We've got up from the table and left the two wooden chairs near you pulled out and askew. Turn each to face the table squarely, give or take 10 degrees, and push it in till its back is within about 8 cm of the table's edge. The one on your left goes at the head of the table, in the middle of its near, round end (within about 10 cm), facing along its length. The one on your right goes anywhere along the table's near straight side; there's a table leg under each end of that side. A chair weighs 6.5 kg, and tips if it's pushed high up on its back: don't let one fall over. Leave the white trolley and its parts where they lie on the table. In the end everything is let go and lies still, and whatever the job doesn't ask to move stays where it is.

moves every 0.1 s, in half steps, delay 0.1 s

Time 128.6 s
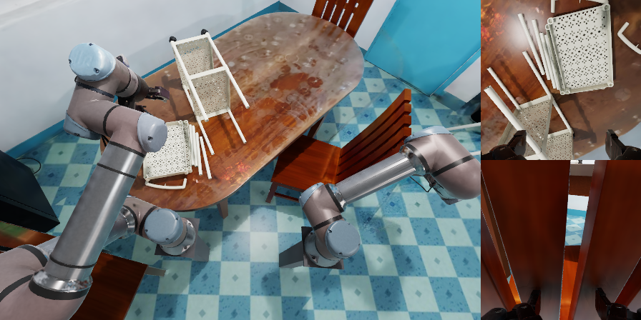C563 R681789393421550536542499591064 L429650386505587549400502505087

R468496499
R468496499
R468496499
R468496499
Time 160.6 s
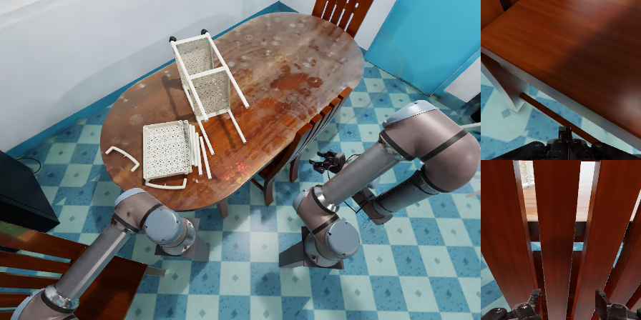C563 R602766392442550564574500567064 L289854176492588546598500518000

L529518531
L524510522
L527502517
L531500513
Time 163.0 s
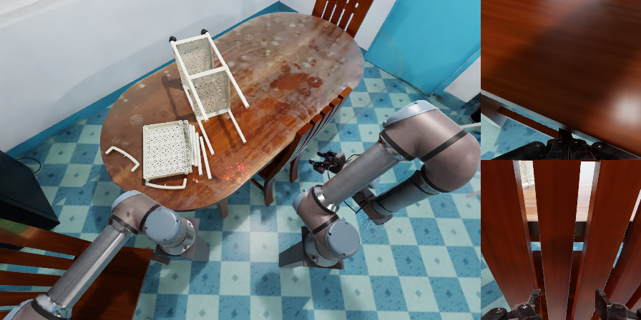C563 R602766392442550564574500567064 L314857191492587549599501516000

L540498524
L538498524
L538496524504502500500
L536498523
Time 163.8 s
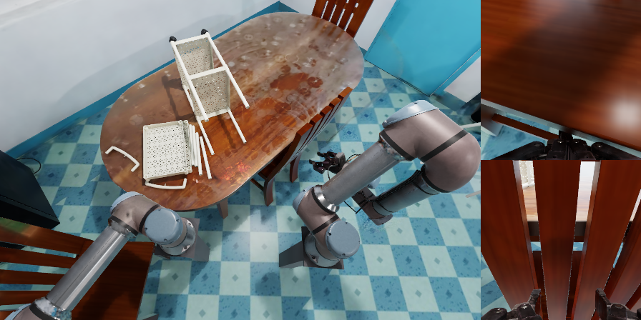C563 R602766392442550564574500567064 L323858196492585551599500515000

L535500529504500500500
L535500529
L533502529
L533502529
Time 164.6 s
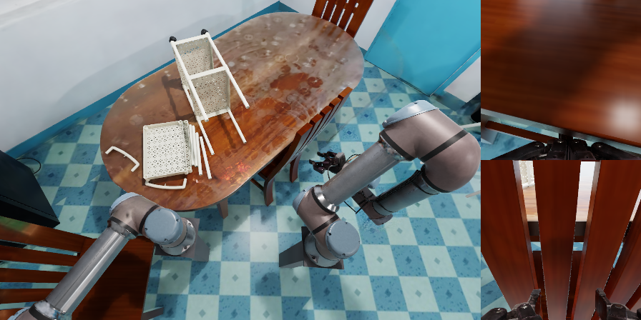C563 R602766392442550564574500567064 L331859203492585553599500515000

L533500533
L535500533
L535500535
L535500535
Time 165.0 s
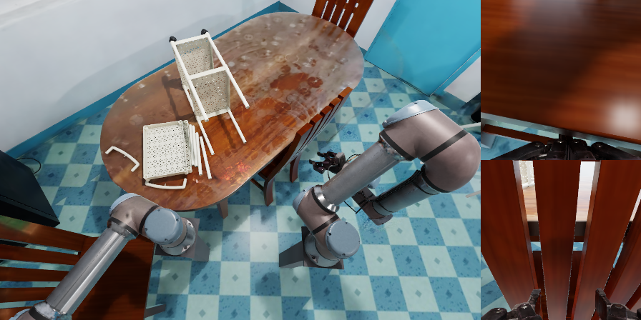C563 R602766392442550564574500567064 L335859207492584554599500514000

L533498535504500500500
L533498535
L533498535
L533498535504502500500
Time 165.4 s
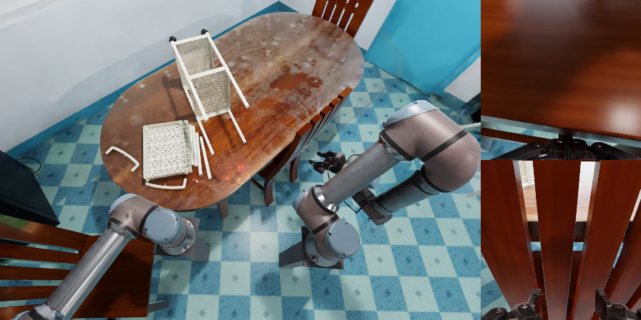C563 R602766392442550564574500567064 L338859210492584554599500514000

L525498528
L525498528
L524498526
L520498524
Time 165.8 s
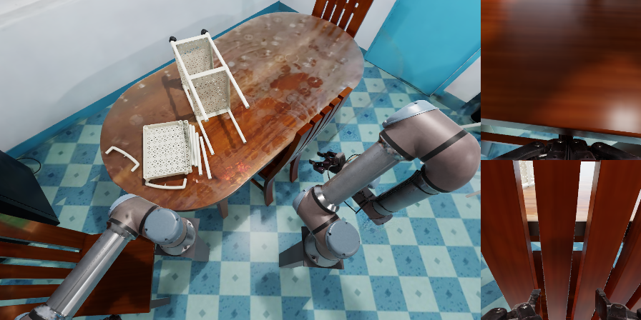C563 R602766392442550564574500567064 L342859213492583555599501513000

L522498524
L520498524
L520498524504500500500
L520498522
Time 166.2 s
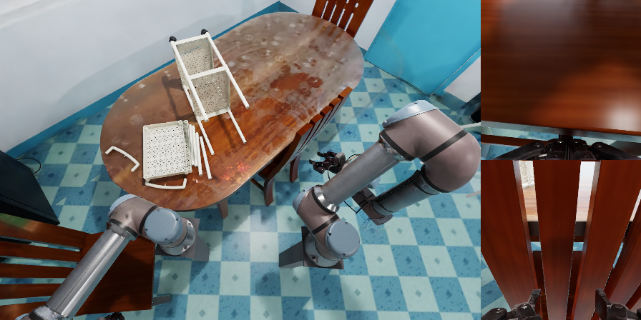C563 R602766392442550564574500567064 L344859215492583555599500513000

L518498522
L516496520
L514496519
L514496517
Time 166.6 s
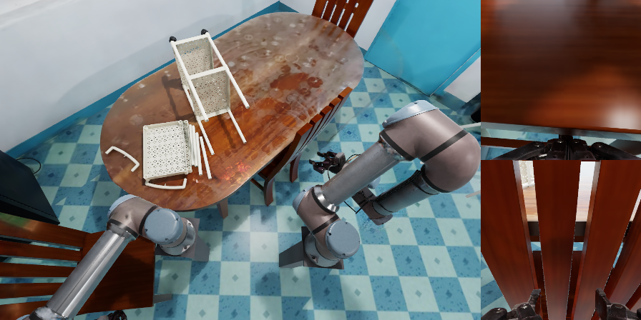C563 R602766392442550564574500567064 L346859218492583556599501513000

L513496515
L511498515
L511498513
L511498513
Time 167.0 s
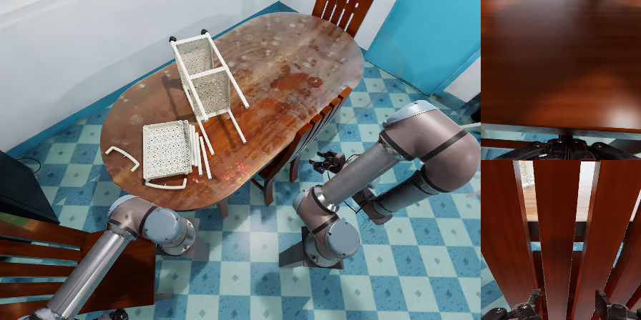C563 R602766392442550564574500567064 L347859219492582556599501513000

L509498511
L509498511
L509496511502502498500
L509496511
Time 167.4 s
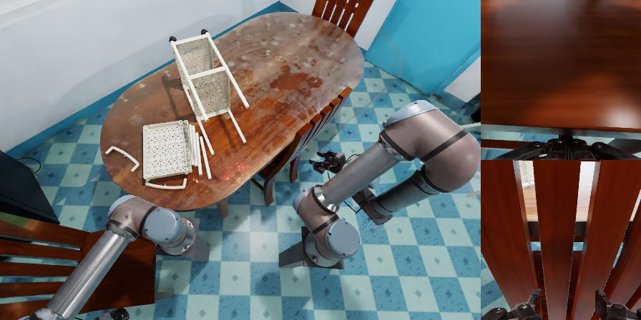C563 R602766392442550564574500567064 L348859220492582556599501513000

L509496511
L509498511
L507498513
L507498513
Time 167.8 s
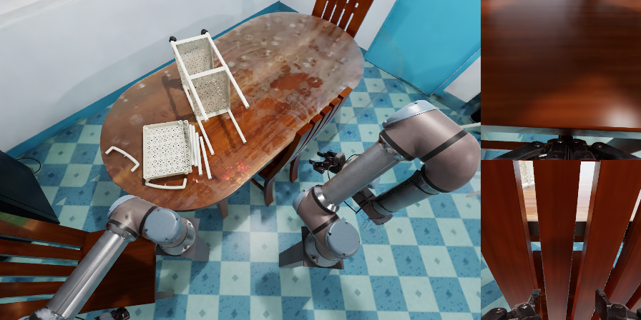C563 R602766392442550564574500567064 L349859221493582556599500512000

L507498513
L507498513
L507498511
L505498509
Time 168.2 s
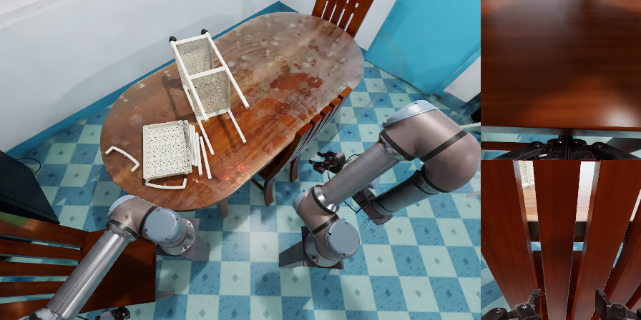C563 R602766392442550564574500567064 L349859221493582556599500512000

L505496507
L504498504
L504496504
L500500500
hold
L500500498
L500500496
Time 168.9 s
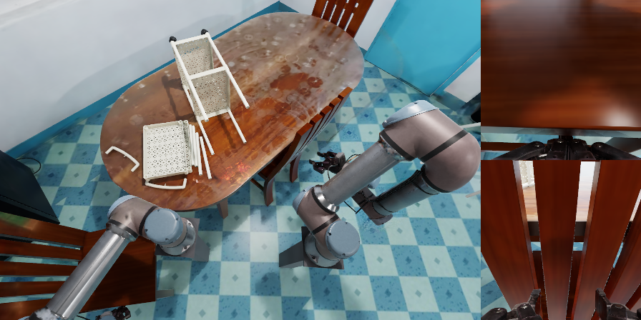C563 R602766392442550564574500567064 L350859222493582557599500512000

hold
hold
hold
hold
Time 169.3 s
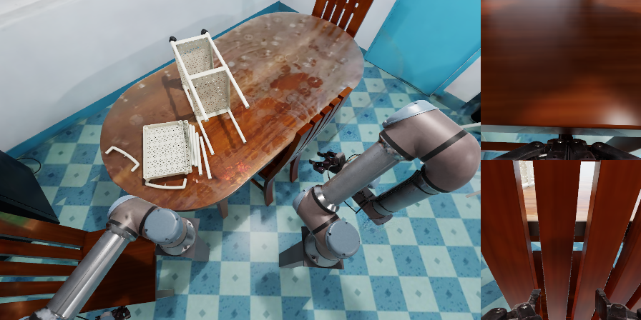C563 R602766392442550564574500567064 L350859221493582557599500512000

hold
L504498502
L508496505
L513492511
L519490516
L522486518502502500500
L526484523
L526482525
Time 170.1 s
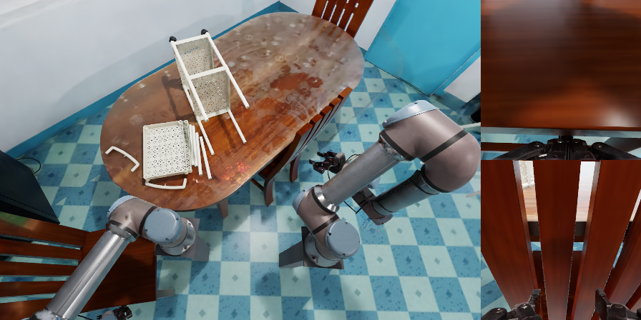C563 R602766392442550564574500567064 L352858223493582557599500512000

L526482523
L526482523504502500500
L526482523
L526482525
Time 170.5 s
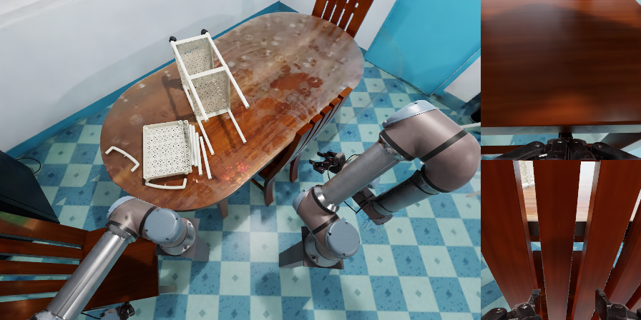C563 R602766392442550564574500567064 L356857226494581558599500511000

L526482525504502502500
L526482526
L524482526
L524486526504502500500
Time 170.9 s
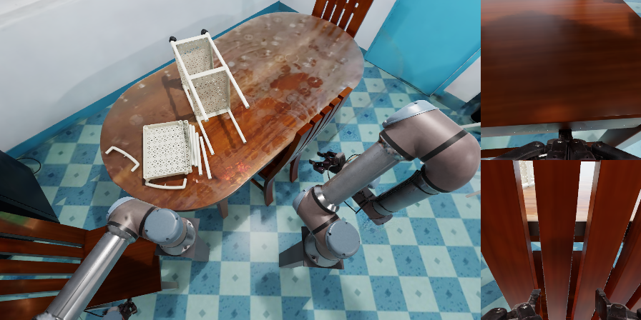C563 R602766392442550564574500567064 L359855228494580559599500511000

L523490528
L523492530
L523494530
L523496532504500500500
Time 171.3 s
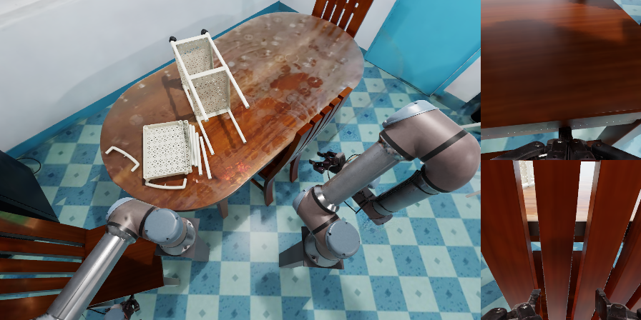C563 R602766392442550564574500567064 L362854231494580560600500510000

L523496532
L523498532
L523498534504502500500
L523498536
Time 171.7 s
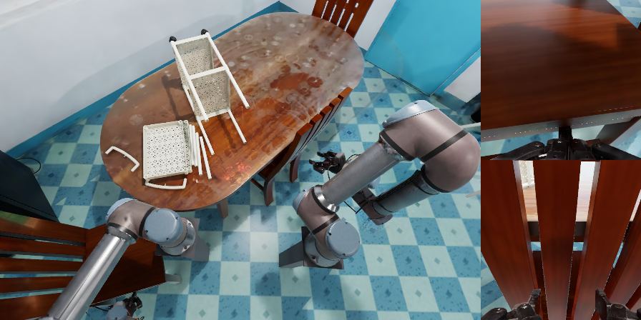C563 R602766392442550564574500567064 L364854234494579561599500510000

L523500538
L522500540
L523500538504502500500
L522500540
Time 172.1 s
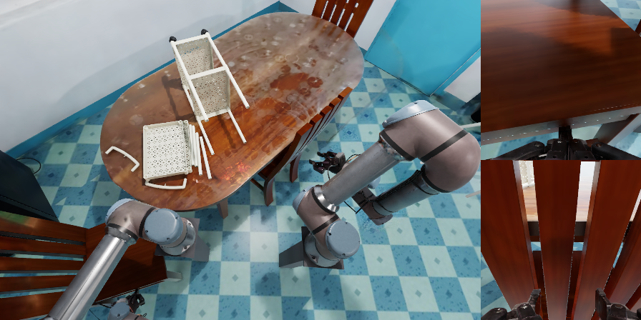C563 R602766392442550564574500567064 L367854238494579561600500509000

L522498540
L522498540
L522498540504502500500
L521498538
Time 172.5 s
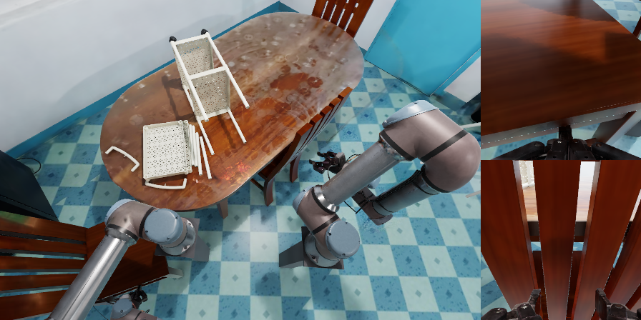C563 R602766392442550564574500567064 L369854242494578562600500509000

L520498540
L520500540504502500500
L520500540
L520500540
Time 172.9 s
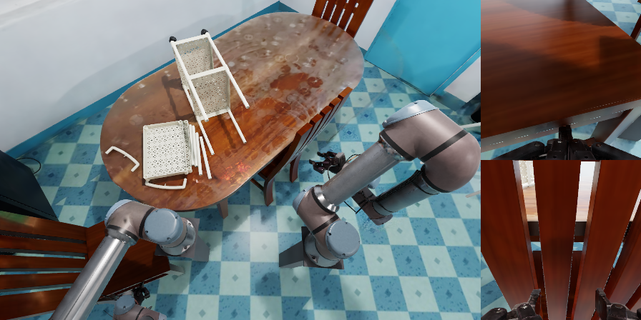C563 R602766392442550564574500567064 L372854246495578563600500508000

L520498540504502500500
L520498540
L518498540
L518498542504502498500
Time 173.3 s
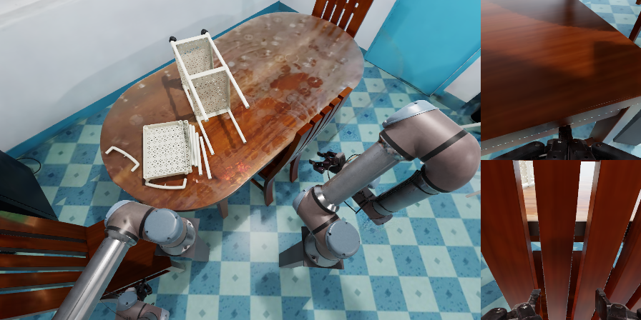C563 R602766392442550564574500567064 L374854250495577564600501507000

L518498542
L518498542
L518498542504502500500
L516498542
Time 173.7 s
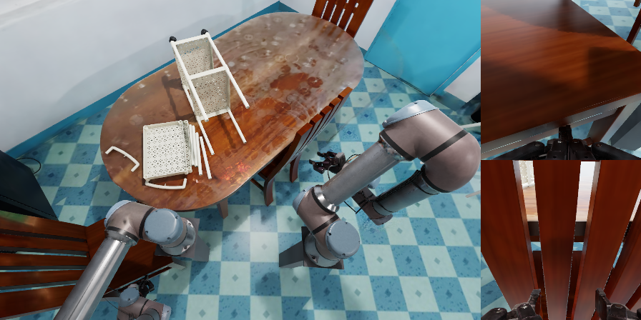C563 R602766392442550564574500567064 L377854254496576564600500507000

L516498542506502501500
L514498543
L514498543
L514498543
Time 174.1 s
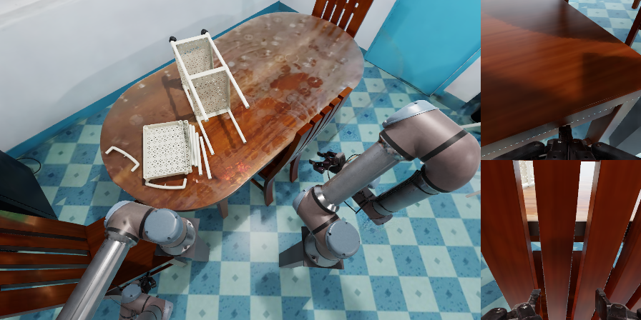C563 R602766392442550564574500567064 L378854258496575565600500506000

L514498543
L512498543504502500500
L512498543
L512498543
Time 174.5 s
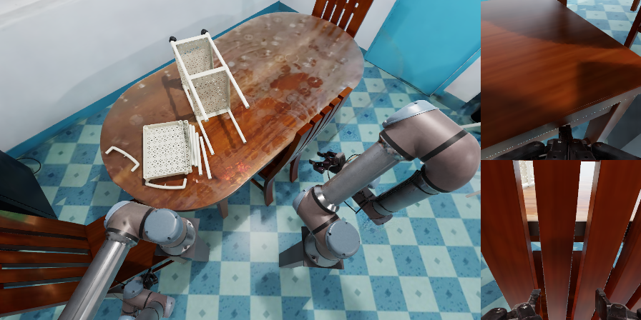C563 R602766392442550564574500567064 L380854262496575566600500505000

L512498543
L512498543504502500500
L512498543
L510498543
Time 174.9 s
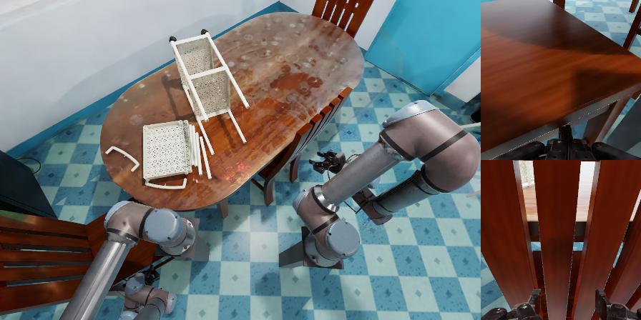C563 R602766392442550564574500567064 L381854267497574567600500505000

L510498543504502500500
L510498543
L510498543504502500500
L507498535
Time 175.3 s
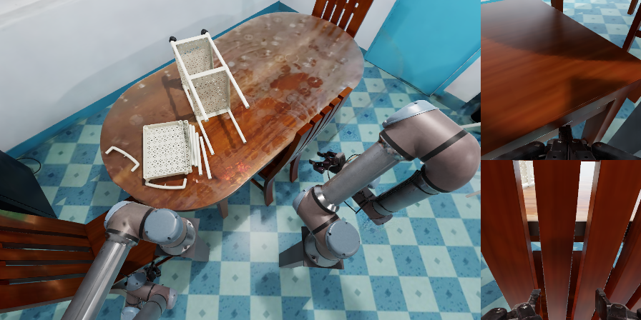C563 R602766392442550564574500567064 L383854271497574567600500504000

L507498533
L505496533504502500500
L505496531
L505496531
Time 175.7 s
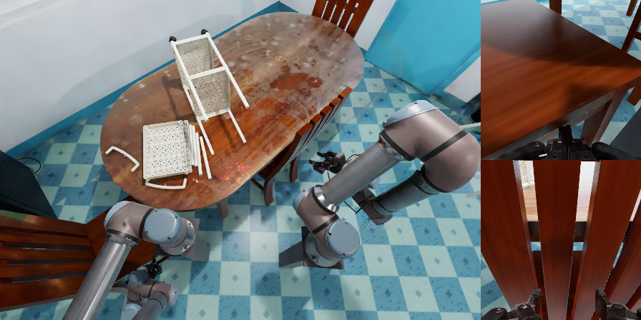C563 R602766392442550564574500567064 L383854274497573568600500503000

L503498528
L503498528
L504498526
L502498524504500498500
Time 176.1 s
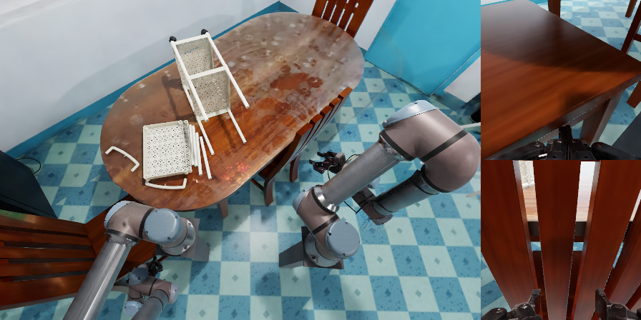C563 R602766392442550564574500567064 L384854277498573569600500503000

L502496522
L502496520
L502496520
L502496518
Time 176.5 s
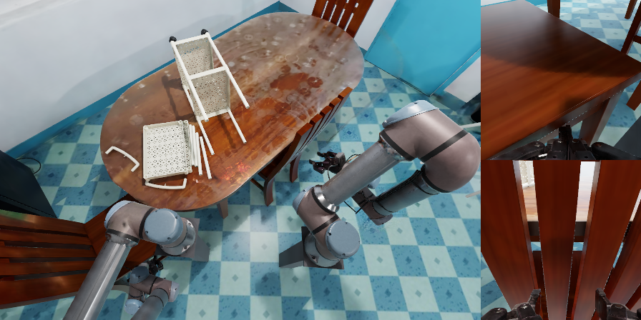C563 R602766392442550564574500567064 L384854279498572569600500503000

L502498518
L501498516
L501498516
L501498516
